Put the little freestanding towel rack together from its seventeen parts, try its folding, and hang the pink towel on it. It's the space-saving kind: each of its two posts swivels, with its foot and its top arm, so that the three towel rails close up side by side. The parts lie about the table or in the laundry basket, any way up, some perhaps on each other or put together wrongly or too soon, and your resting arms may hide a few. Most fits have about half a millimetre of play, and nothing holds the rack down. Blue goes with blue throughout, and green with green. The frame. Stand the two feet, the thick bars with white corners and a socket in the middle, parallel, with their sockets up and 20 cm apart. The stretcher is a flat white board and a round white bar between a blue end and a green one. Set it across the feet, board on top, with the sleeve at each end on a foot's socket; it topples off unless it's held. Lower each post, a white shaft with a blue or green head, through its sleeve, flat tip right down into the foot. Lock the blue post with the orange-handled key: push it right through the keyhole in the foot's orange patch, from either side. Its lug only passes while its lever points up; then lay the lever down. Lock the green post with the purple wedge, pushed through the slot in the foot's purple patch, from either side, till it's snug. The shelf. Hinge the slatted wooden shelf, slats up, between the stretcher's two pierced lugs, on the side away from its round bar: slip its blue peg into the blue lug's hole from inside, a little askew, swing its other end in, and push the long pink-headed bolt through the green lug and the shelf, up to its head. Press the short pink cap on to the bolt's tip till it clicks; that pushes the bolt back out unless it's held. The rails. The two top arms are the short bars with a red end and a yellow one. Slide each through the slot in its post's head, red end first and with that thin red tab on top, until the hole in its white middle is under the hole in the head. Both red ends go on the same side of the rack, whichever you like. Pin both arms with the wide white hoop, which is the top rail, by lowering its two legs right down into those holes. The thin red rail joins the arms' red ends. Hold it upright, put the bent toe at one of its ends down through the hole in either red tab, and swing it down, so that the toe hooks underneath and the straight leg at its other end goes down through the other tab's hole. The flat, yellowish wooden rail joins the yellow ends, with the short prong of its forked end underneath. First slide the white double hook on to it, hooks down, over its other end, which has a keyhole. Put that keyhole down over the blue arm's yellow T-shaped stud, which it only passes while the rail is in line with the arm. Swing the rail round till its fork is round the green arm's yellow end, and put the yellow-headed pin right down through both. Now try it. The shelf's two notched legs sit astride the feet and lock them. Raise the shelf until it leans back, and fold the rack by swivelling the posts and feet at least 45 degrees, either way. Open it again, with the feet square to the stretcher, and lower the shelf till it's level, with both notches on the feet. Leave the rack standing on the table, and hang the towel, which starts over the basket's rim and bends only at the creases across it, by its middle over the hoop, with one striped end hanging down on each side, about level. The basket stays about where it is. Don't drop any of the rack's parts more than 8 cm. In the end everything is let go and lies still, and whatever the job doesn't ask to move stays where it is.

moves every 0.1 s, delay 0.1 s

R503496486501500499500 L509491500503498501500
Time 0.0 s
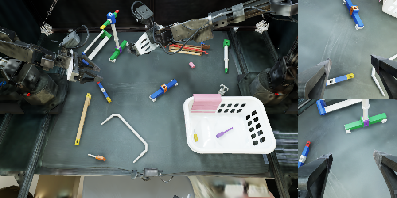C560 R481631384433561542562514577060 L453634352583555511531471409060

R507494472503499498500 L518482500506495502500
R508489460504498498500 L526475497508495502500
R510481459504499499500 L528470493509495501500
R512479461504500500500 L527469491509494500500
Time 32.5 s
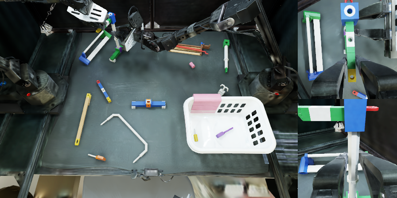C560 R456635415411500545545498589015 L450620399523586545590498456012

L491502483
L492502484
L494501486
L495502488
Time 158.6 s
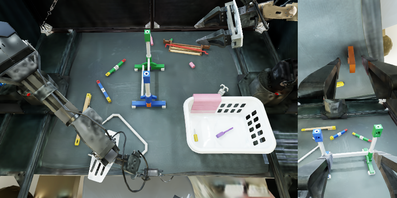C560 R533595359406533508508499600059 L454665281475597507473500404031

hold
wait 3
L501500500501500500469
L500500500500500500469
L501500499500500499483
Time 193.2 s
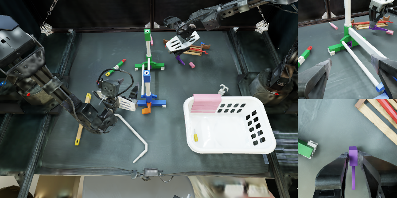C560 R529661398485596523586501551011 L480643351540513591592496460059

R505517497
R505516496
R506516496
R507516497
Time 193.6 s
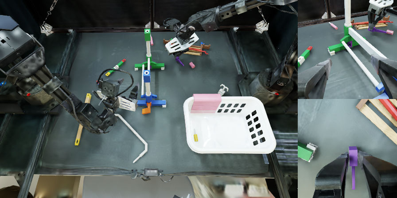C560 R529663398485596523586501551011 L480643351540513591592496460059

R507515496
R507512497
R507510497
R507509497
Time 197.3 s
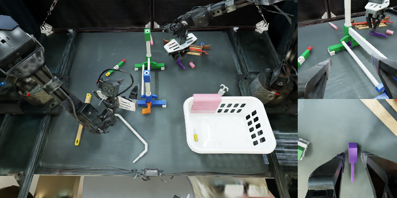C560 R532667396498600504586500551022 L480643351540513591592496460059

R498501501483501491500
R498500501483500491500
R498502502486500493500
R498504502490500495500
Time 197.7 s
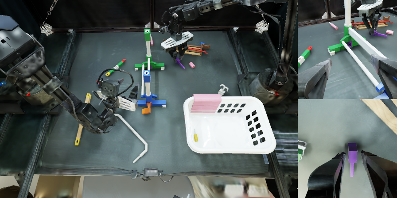C560 R532667396509598484586500550022 L480643351540513591592496460059

R498504501495500497500
R497501502
R497500502
R497500502
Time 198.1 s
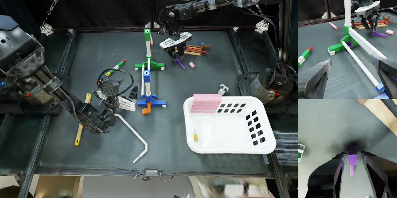C560 R532668396513597478586500550022 L480643351540513591592496460059

R497500502
R498500502
R498499502
hold
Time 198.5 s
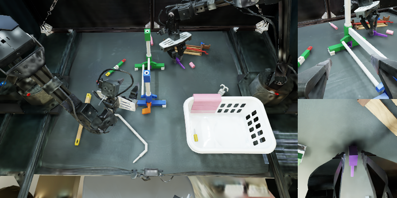C560 R532668396513597478586500550022 L480643351540513591592496460059

hold
hold
hold
R500500500500501500478
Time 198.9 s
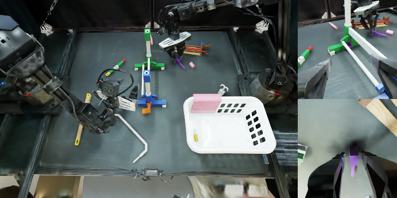C560 R531668396513597478586500550022 L480643351540513591592496460059

R500500500500500500478
R500500500500500500490
R500501501500500500490
R500500501500500500490
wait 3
R501487500
R500474500
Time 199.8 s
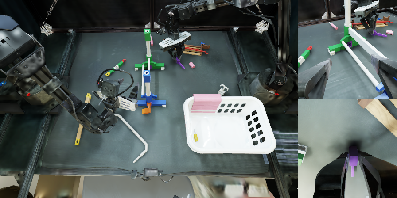C560 R531668397513597477586500550011 L480643351540513591592496460059

R490466505500503501490
R479461512501507502490
R470474517502511502490
R465488520501513501490
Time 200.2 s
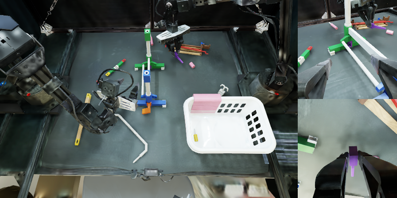C560 R527659399512596477589500546011 L480643351540513591592496460059

R463499520501513501490
R476500513500508500490
R476503513500509500490
R470505516500512501490
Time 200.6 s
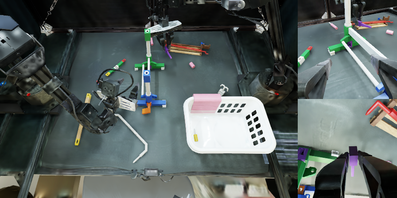C560 R516658405509597476594500534011 L480643351540513591592496460059

R468506519500514501490
R470507517500514501490
R472508514500513501490
R476507511500512501490
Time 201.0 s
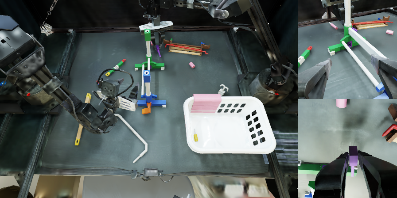C560 R506662411505597475598500518011 L480643351540513591592496460059

R480505508500510501490
R487500505500506501490
R491499498501504501490
R493498494501504501490
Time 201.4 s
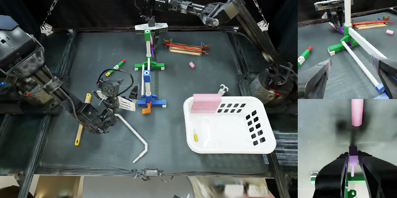C560 R500665413502597474600500508011 L480643351540513591592496460059

R492498491500503501490
R493498489500503500490
R493497487
R492498485500502500490
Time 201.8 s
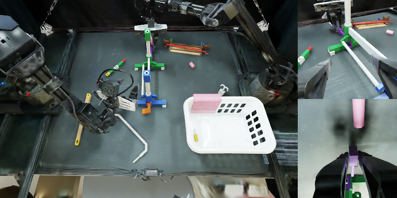C560 R499666413501597474600500503011 L480643351540513591592496460059

R492497485
R494495489
R495494492
R497492494
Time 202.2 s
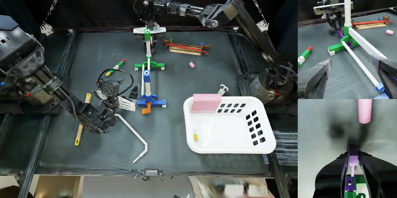C560 R498668410501596474600500502011 L480643351540513591592496460059

R497492494
R497492494
R497492494
R496491495
R497492497
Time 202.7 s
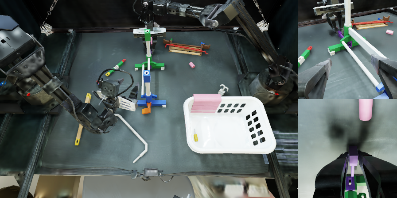C560 R498668409501596474600500502011 L480643351540513591592496460059

R498495499
R499498501
R500498501
hold
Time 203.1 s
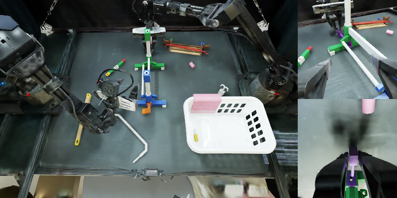C560 R497666409500597474600500502011 L480643351540513591592496460059

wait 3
R500501498500501500490
R500501495
R500502494
R500501495
R499502496
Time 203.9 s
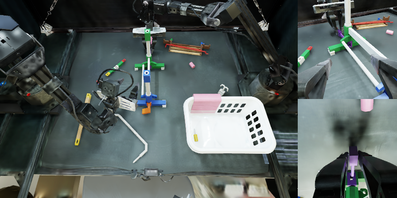C560 R497666408500597474600500501011 L480643351540513591592496460059

R499501497
R500501497
R500501497
R499501498
hold
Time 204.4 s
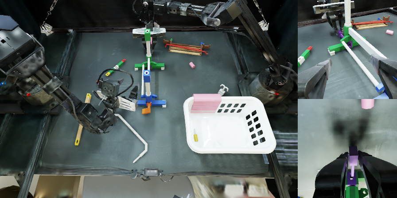C560 R497666407500597474600500501011 L480643351540513591592496460059

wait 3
R500501498
R500501495
R500500494
R501499495
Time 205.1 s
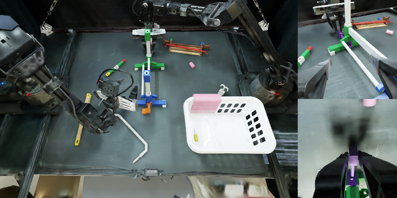C560 R497667406500597474600500501011 L480643351540513591592496460059

R500499494
R500498495
R500499495
R500498498
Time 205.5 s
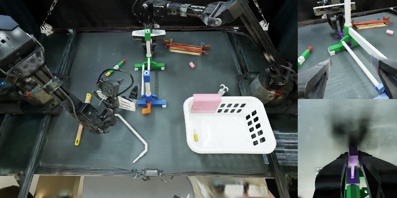C560 R497667404500597474600500501011 L480643351540513591592496460059

hold
hold
hold
hold
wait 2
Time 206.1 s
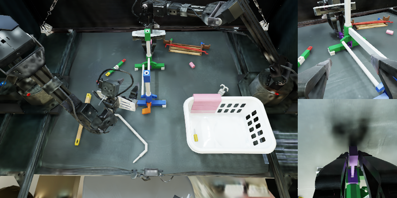C560 R497666404500597474600500501011 L480643351540513591592496460059

hold
R500499496
R500499492
R500500489
R500500488
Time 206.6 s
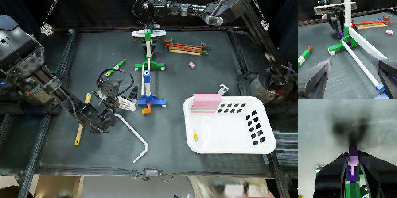C560 R497666403500597474600500501011 L480643351540513591592496460059

R500500490
R500500491
R500501492
R500501492
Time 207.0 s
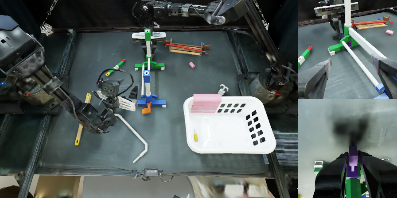C560 R497666399500597474600500501011 L480643351540513591592496460059

R499500491
R499500492
R500500495
R500501496
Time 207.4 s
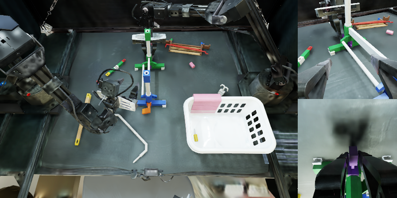C560 R497666397500597474600500501011 L480643351540513591592496460059

R500500497
R499500498
R499501497
R499501497
R499500498
R499501498
R499500498
hold
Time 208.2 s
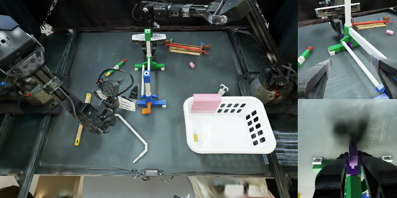C560 R497666397500597475600500501011 L480643351540513591592496460059

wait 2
R499500499499500500514
R500501500499500500510
R500501501500500500506
R500501504
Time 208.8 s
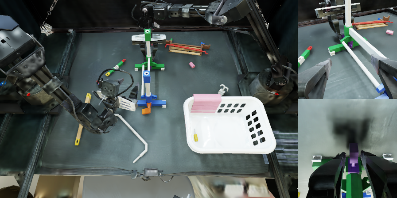C560 R497666395500596473600500502021 L480643351540513591592496460059

R501501504
R501502503
R501502504
R502502503
R502502502
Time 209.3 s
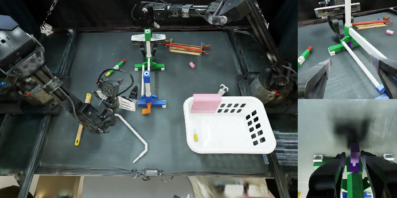C560 R497665396500597474600501502020 L480643351540513591592496460059

R501501502
R501502501
R501502501
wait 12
R500486503
R500474506
R503462512501498501500
R506455516501496502500
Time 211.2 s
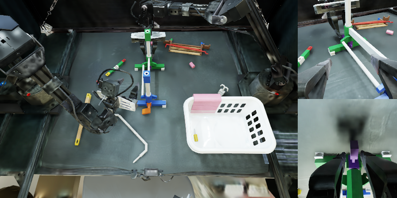C560 R497662397501596473600500502020 L480643351540513591592496460059

R513461519504489505512
R518468520506483507512
R523477518507480507507
R526484514506480506500
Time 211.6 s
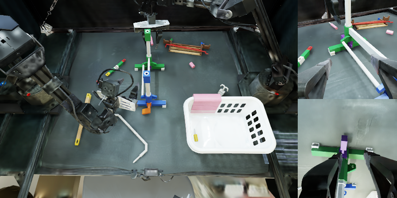C560 R501652403500597477598504518031 L480643351540513591592496460059

R527487513506479505500
R528488512506479505500
R529490512507479504500
R529490510507479504500
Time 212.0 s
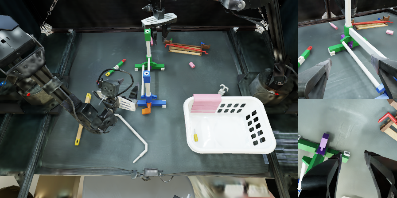C560 R511650408499599483590508544031 L480643351540513591592496460059

R530492509507479503500
R530492508506479503500
R531493507506479502500
R532494506506479502500
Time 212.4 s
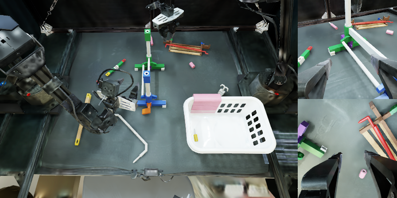C560 R520648412499599490574508567031 L480643351540513591592496460059

R532495504506479501500
R532496504506479501500
R520497502503487500500
R519499501503488500500
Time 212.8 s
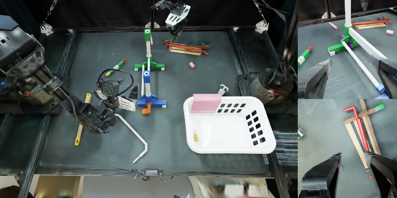C560 R531647415499600496554504584031 L480643351540513591592496460059

R520500499503487499500
R520499500503487500500
R514498500502492500500
R512499499501493500500
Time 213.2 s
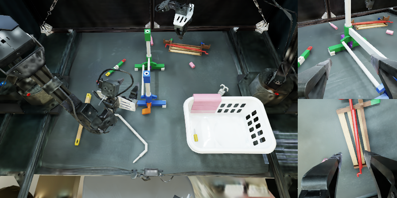C560 R536647415499600500541501591031 L480643351540513591592496460059

R512500498501493500500
R512500498501493500500
R511501499502494499500
R511500499501494499500
